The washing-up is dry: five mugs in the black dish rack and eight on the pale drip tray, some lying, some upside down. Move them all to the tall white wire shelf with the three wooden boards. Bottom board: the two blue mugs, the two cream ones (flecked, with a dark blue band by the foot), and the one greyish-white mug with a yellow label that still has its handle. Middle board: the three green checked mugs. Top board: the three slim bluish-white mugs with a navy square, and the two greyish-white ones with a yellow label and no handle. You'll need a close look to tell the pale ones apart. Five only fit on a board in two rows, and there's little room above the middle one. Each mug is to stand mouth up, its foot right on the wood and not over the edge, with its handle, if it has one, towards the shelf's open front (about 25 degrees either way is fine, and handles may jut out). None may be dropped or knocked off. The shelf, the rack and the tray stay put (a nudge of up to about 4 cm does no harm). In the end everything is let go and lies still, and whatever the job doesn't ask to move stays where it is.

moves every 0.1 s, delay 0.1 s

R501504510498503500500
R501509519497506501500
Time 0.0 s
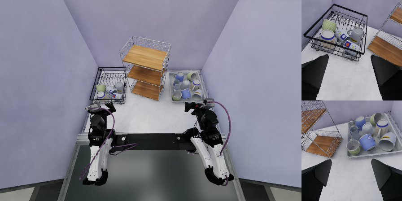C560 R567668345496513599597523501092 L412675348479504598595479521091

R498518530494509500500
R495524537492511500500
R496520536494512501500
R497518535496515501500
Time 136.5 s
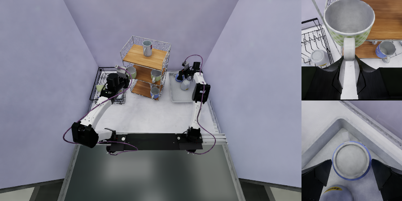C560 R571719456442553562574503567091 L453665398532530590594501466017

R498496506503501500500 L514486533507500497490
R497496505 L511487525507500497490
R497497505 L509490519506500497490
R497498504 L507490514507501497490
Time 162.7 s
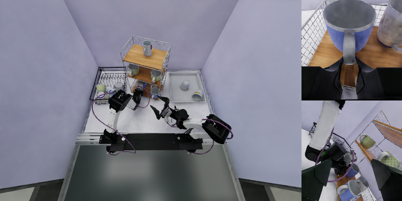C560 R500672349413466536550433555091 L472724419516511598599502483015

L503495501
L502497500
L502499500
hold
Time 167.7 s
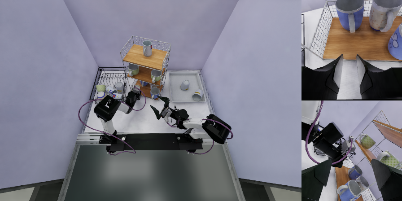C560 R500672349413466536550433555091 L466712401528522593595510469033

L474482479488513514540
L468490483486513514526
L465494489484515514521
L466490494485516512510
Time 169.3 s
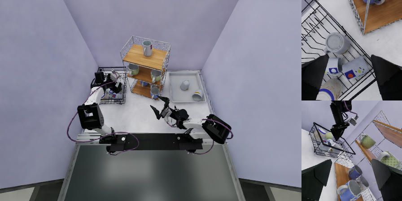C560 R500672349413466536550433555091 L423692403548558566573516433091

L480527510488515499500
L486528506488515498500
L491526506490514497500
L494522503491512497500
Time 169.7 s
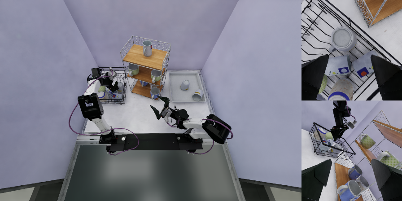C560 R500672349413466536550433555091 L415699410553565554565510425091

L497520500492510496500
L499515500493509496500
L500514501494508496500
L500513500494507495500
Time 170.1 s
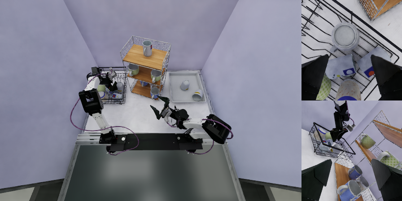C560 R500672349413466536550433555091 L412704412556568546559506420091

L501513499494506495500
L501511499495505495500
L502510500495504495500
L502510501496504495500
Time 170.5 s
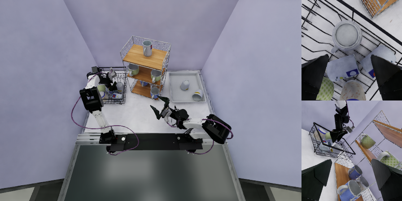C560 R500672349413466536550433555091 L411707414558570542556504417091

L503508501496504495500
L503507498497503495500
L504506496497503495500
L504504495497502495500
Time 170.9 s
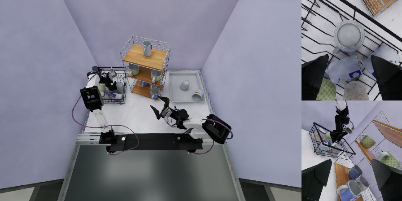C560 R500672349413466536550433555091 L411708415558570540554503416091

L504504495497502494500
L504504496497502494500
L504504497497501495500
L503503498498501497500
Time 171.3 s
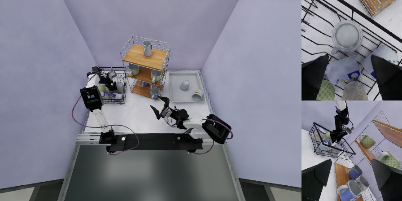C560 R500672349413466536550433555091 L411709414561569539553500415091

L502500499
L502498500
hold
hold
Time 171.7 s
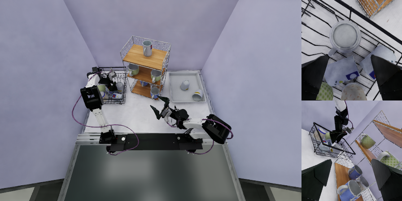C560 R500672349413466536550433555091 L412709414563568537553498415091

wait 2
L504504510502499499500
L508506518504498498500
L508506519504497498500
L512509518503498498500
L514511514
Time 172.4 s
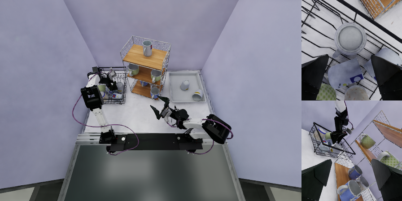C560 R500672349413466536550433555091 L412710418562567541554501416091

L516513511
L514515509
L511513506
L509513503
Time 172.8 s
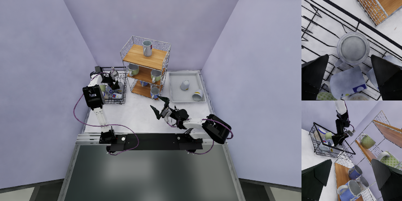C560 R500672349413466536550433555091 L416711421563566541553502415091

L509514501498498499500
L509515500497498499500
L509516500497498499500
L507513500497499499500
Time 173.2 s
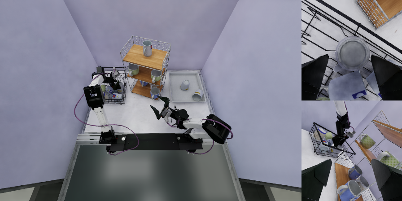C560 R500672349413466536550433555091 L417713422563565542554502416091

L505512499
L504510498
L504508498
L504506498
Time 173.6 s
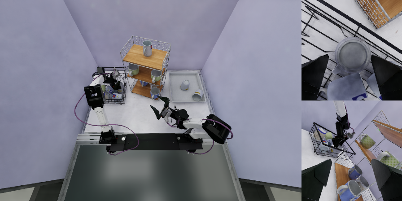C560 R500672349413466536550433555091 L418715422564565541554501416091

L503506498
L502505498
L501503499499499501460
L499502500500499501460
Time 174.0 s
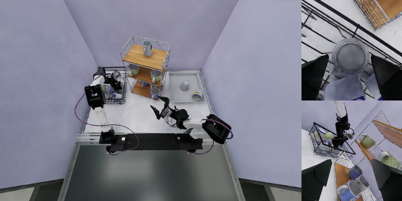C560 R500672349413466536550433555091 L419716422564565540554499416086

L499501500500499501460
L498501500500499501460
L498501500500500502460
L498501499500500502460
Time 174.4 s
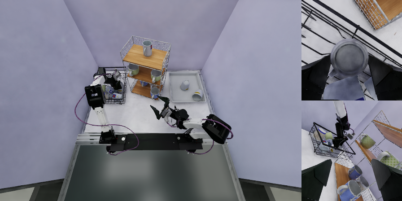C560 R500672349413466536550433555091 L420716422564565541554499416076

L498501499
L498501499
L498501499
L498501499
L498501499
L498501499
L498501499
L498501499
R499500501497500501462 L497493499
R498499503495500503462 L496485498499500501490
R496497505491501505472 L496476498
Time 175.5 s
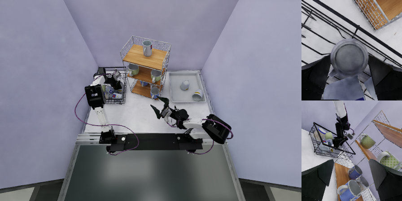C560 R500672349413466536550433555055 L420716422564565541554499416076

R494496507487501508500 L497467498498500501490
R490495509483501511500 L499456500
R487493510480501513500 L501447503502501499490
R485491511479501515500 L502441504504502498490
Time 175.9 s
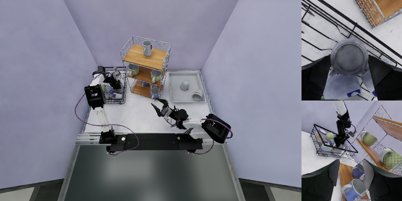C560 R499673350415466540553441561054 L418712420562569538556495417076

R486488511478502517500 L503440502504502497490
R486490511477502517500 L503438501504501496490
R486491511477502518500 L503439501503501496490
R486492511477502518500 L498444497500494494490
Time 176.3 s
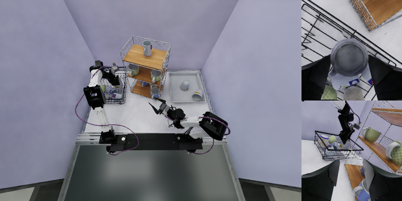C560 R495671353421464549560463571054 L418697421561569539556498417076

R485494511477502518500 L494449493497488492490
R485493510478502519500 L493458483491482488490
R485492509478502519500 L494456478490478487490
R485493508479502520500 L500449476491477486490
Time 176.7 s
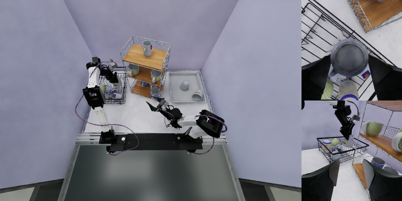C560 R491672355426465557565483574054 L417692420560570539563489423076

R485493507479502520500 L506444473492477485490
R485495506479502520500 L513444473493478484490
R485495505480502520500 L516449474492479483490
R485495505480502521500 L519457476490479482490
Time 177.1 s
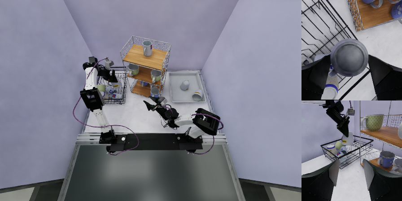C560 R487672356432466565567507574054 L417685412558570542576472442076

R485497505480502521500 L521462479490479482490
R485497503480502522500 L523465481490480481490
R485497502481502522500 L526465482491481481490
R485497501481503522500 L528464484492481482490
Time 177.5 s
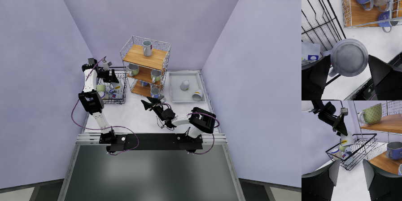C560 R483673357439469573566531569054 L421683405558570541582454465076

R485498501482503522500 L530464485492481481490
R486499500482503523500 L532465485492482481490
R486501499482503523500 L531466486492482481490
R487502498482503523500 L529468487492481480490
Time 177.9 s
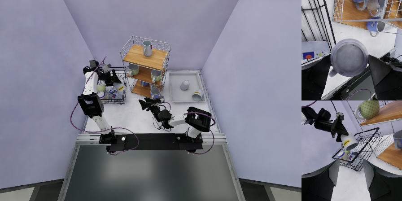C560 R480675357447472580561553559054 L428681398559570541579440489076

R487501497482503523500 L529469487492481480490
R486501496483504523500 L529469488493481479490
R486503496483504523500 L530469489493482479490
R485506496484504522500 L530470490494482479490
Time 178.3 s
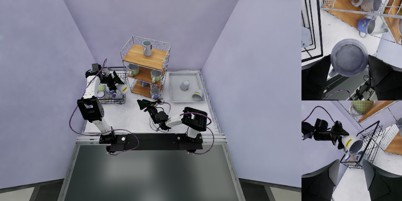C560 R476676356456476587549575545054 L435681392560568542568429518076

R485508496484504522500 L530470491494482479490
R484507496484505523500 L531472492494481478490
R483507495485505523500 L531472494495481478490
R482508495486505523500 L530474496495481478490
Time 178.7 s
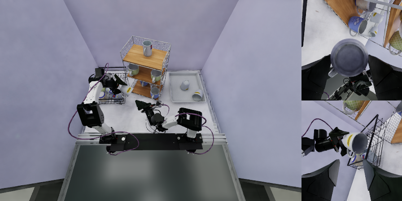C560 R473678355464481592534589532054 L443682386561565544552424540076

R482510496486505522500 L529476498496481478490
R484510498488505519500 L527476500497482479490
R486508498490504517500 L524476502499484480490
R488508499492503512500 L520473505501487483490
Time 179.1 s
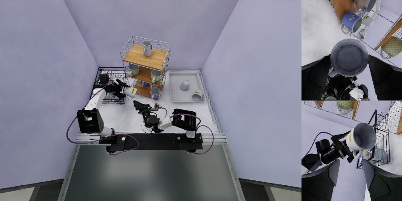C560 R469680354472485595519596521054 L450685382562563547534425556076

R488508499493502509500 L516472507503490485490
R488508499495502506500 L513472507505493488490
R488508498496501505500 L512473505506494489490
R489509497496500503500 L511473504506496490490
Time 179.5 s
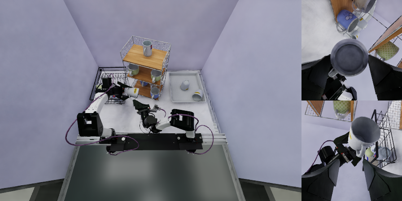C560 R468680355477487597508599515054 L454687381562560550519427565076

R489508497497500502500 L511472503507497491490
R489506497497500502500 L511472503507498492490
R488505497 L510473503508499493490
R489507497 L508473504508500494490
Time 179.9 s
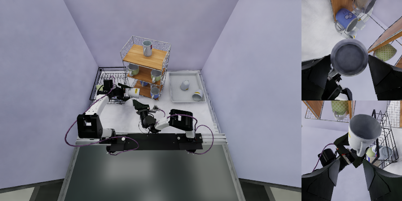C560 R467681355479488597503599513054 L456687380563559551513428568076

R490508497 L506472505509501495490
R491507497 L505471506510501495490
R491507497 L505471506510502495490
R491507497 L505471506510502495490
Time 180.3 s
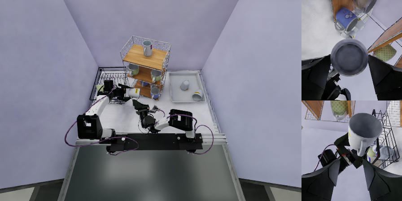C560 R467681355480489597503599512054 L457688380562559551512428569076

R492506497 L505471505510502496490
R494505497 L505473504509502496490
R497502498 L505477503508502496490
L504483503505502497490
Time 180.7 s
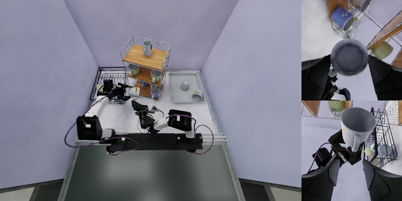C560 R465683355478490597505599512054 L457684380563556554511425565076

L503489503503502498490
L502493502
L501497501
hold
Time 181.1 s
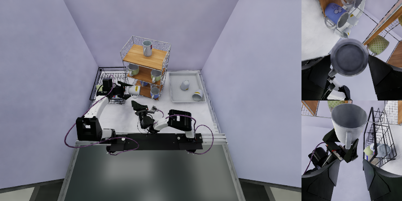C560 R465683355478490597506599511054 L458679381566551555510422561076

L499504500
L499504500
L499504500
L499504500
L499504500
L500504500
L500504500
L500504500
L499503500
L499503500
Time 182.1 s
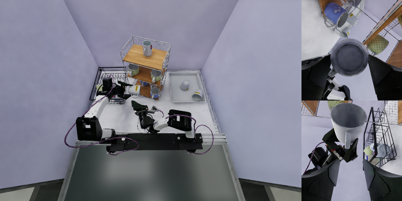C560 R465683355478490597506599511054 L458680381566552555510422562076

hold
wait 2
R498497504501497504500
R496495509502495507500
R496495514502492510500
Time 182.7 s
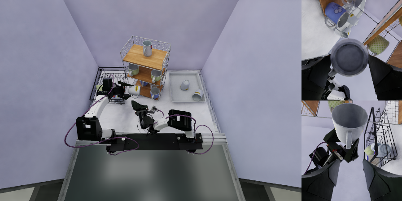C560 R464682354477489597504599512054 L458680381566552555510422562076

R496497518503491511500
R495499521502493508500
R494501518501494505500
R493502514500495502500
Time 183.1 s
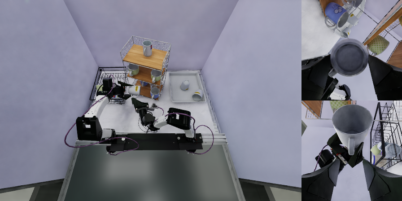C560 R464681361474485595494599514054 L458680381566552555510422562076

R493500511500496501500
R493503510
R495505510
R496506512500499498500
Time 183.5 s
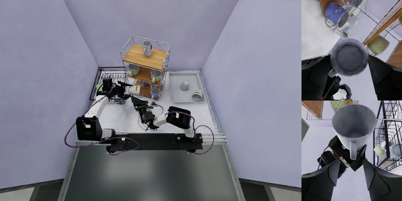C560 R463679363472483594490598514054 L458680381566552555510422562076

R497506513
R497507510
R497506507
R498506504
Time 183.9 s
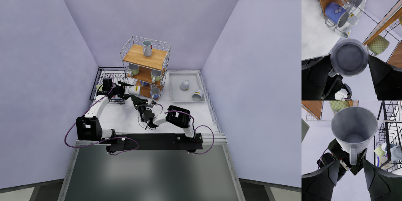C560 R462679365472483595490598515054 L458680381566552555510422562076

R498507504
R498507504
R498507504
R499507503
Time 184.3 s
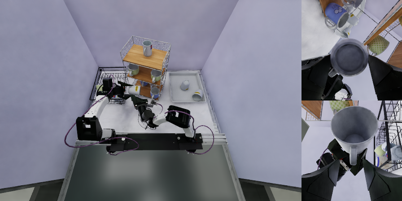C560 R462679365471483594491598515054 L458680381565552555510422562076

R499504502
R500502501
hold
hold
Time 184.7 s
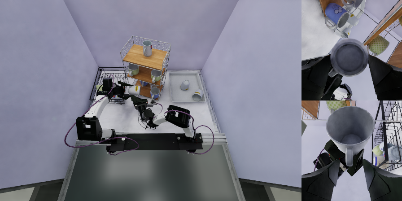C560 R462681366471484594492599514054 L458680381565552555510422562076

hold
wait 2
R500500500500501500460
R500500500500501500460
R500500500500501500460
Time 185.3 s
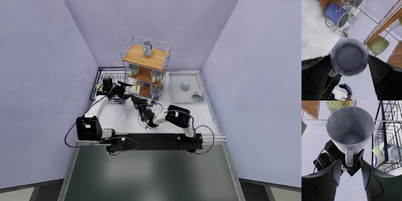C560 R462681366471484594492599514030 L458680381565552555510422562076

R501499500500501500484
R501500500500501500488
R501500500500501500488
R501500500500501500488
hold
R502500501
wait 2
L501499499500500499516
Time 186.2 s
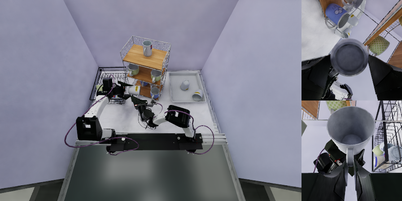C560 R462680366471484594492599514012 L458680381565552555510422562076

L501499499500500499516
L501499499500500499515
R500495499 L500501499
R500490498501499504490 L499502499
